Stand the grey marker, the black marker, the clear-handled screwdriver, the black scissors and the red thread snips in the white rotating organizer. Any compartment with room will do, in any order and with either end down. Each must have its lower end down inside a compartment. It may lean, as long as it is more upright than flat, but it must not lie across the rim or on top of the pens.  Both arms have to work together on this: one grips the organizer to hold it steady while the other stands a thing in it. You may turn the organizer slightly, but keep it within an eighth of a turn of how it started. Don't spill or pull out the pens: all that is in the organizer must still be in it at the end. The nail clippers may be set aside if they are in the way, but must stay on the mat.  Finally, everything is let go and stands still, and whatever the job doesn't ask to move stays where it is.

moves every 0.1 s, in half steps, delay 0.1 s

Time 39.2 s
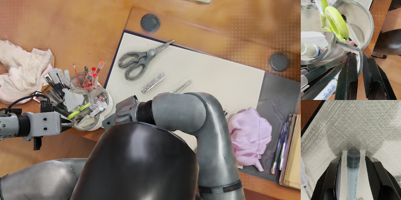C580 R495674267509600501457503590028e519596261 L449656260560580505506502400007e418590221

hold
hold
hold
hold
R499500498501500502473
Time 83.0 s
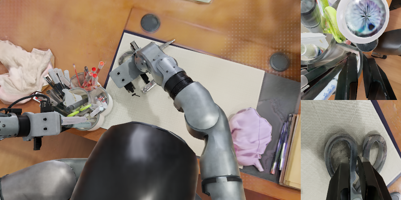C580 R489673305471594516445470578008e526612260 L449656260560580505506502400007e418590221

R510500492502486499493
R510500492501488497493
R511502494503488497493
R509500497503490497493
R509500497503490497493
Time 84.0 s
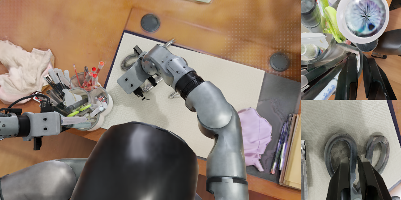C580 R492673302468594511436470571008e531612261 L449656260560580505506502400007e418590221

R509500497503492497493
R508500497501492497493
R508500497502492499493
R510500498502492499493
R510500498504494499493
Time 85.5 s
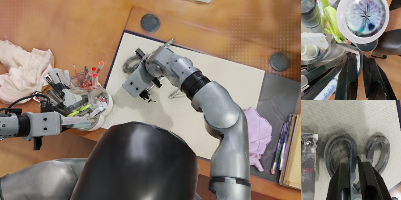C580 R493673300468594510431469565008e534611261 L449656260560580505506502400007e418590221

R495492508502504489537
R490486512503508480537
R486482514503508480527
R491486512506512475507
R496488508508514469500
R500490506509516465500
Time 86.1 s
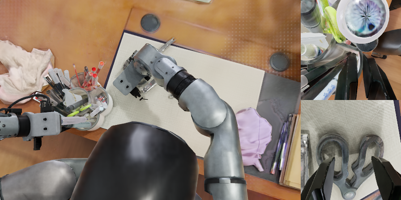C580 R492671302484598515430479568044e527609261 L449656260560580505506502400007e418590221

R502494506509516461500
R504496505506510475500
R512494510504508488500
R512496509
R501496504
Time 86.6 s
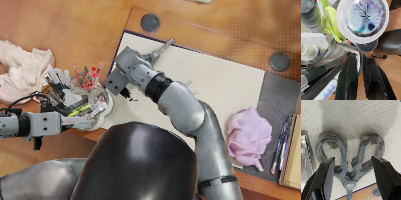C580 R492670302504598519432489573044e519608260 L449656260560580505506502400007e418590221

R499496503
hold
hold
hold
hold
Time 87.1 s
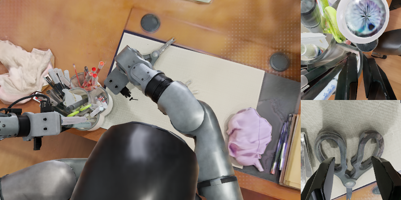C580 R492670303504598519432489572044e518608260 L449656260560580505506502400007e418590221

R500508500e497506497
R500526500501502502500e489518493
R503532501501504502500e486522490
R505522502e491514493
R505508502
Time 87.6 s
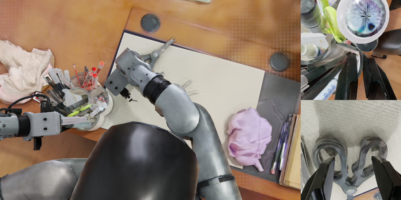C580 R492673303504598519433488573044e517610259 L449656260560580505506502400007e418590221

R502504499
R501504497
hold
hold
hold
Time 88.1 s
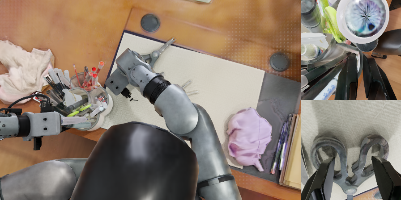C580 R492673303504598520433488573044e517611259 L449656260560580505506502400007e418590221

hold
hold
hold
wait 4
R501502497500500500460
R501502497500500500460
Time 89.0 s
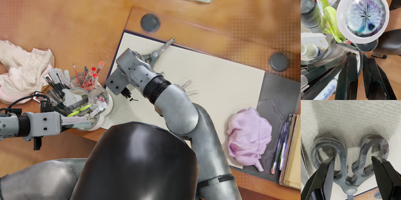C580 R492674303504598520433488573036e517611259 L449656260560580505506502400007e418590221

R497502499500500500472
R497502499500500500476
R497502499498500501476
R499502498498500501476
hold
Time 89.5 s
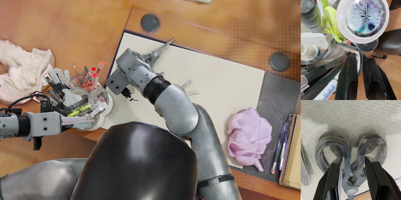C580 R492674303505598520433488573025e517611259 L449656260560580505506502400007e418590221

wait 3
R499500498e503498501
R499496498499498503490e508494504
R500490500496496508490e518488508
R500480500495492510490e526482512
R496468501497488514490e534472513
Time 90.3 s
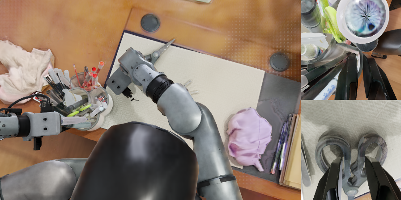C580 R493673303501598518433488573025e519610260 L449656260560580505506502400007e418590221

R494456500496486518490e541464515
R490446497498484524490e547456513
R487438488495484527490e552450509
R484428478494482530490e555444506
R481420466493480532490e557440499
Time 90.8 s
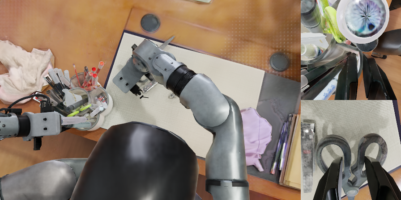C580 R494665302485598513430481568025e530602262 L449656260560580505506502400007e418590221

R482410456494480536490e561436491
R480404444492478537490e562434484
R478400433492478537490e559436474
R477398423493478539490e557438469
R476394417493480539490e556440461
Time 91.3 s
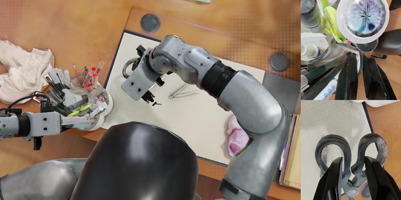C580 R493647292460592503429467562025e544589259 L449656260560580505506502400007e418590221

R476396409493480539490e550446456
R477400406492480537490e545452454
R477404406494482536490e540458452
R478412410495482534490e534464452
R480420416496484531490e530470453
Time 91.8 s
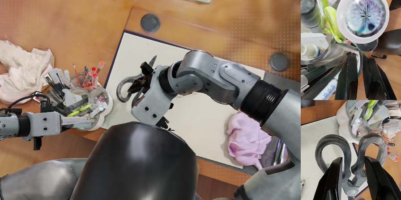C580 R491627273438578492433453557025e555579249 L449656260560580505506502400007e418590221

R481430424497486527490e524478460
R485444435497488522490e519482465
R486454450498490518490e512486474
R489468470500494513490e507490483
R493480486500498506490e504494492
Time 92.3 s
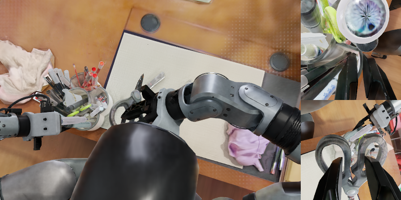C580 R489616259427567484437444554025e561575241 L449656260560580505506502400007e418590221

R494488496
R496488501
R494488502
R494488502
R495490504
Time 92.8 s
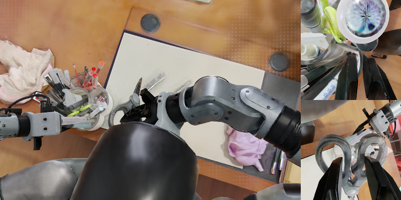C580 R489615258427566482437444554025e561574241 L449656260560580505506502400007e418590221

R497492503
R497494503
R499496503
hold
hold
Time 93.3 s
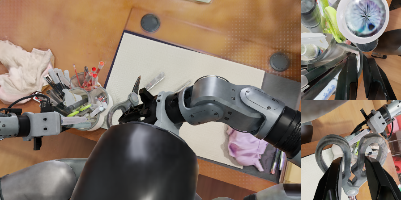C580 R488614258426565483437443553025e561575241 L449656260560580505506502400007e418590221

hold
R492500503497502503490e500504506
R475500507486506514490e495518521
R450498514469514526490e492540541
R431496521456520537490e486560554
R421488529448526544490e482576555
R421482535445532548490e479586548
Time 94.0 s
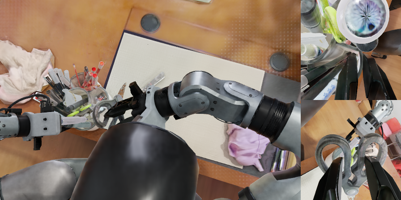C580 R479615260415548478452447570025e559582248 L449656260560580505506502400007e418590221

R430480536446532545490e479586537
R446480532453528536490e481574524
R466484523470518524490e486548514
R485486512487508511490e493522505
R494490502
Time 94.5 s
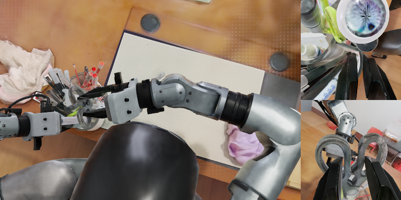C580 R466613266402517485481467592025e555598255 L449656260560580505506502400007e418590221

R498494494
R497496492
R499496492
R499496492
R499496492
R498498494
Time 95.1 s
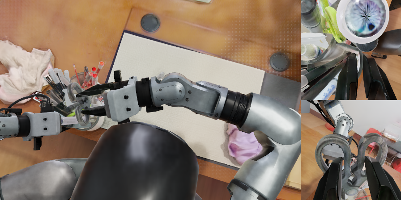C580 R466612267402515487482468593025e555599255 L449656260560580505506502400007e418590221

hold
hold
hold
R493524515496506495490e491512505
R478580546486518484490e471538515
R468630571479528471490e454558519
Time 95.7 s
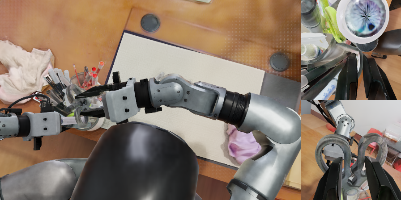C580 R465613266402515486482469593025e554600255 L449656260560580505506502400007e418590221

R475632566483528470490e456552514
R492580543493518479490e477526506
R503534520498508490490
R504512505
R502508499
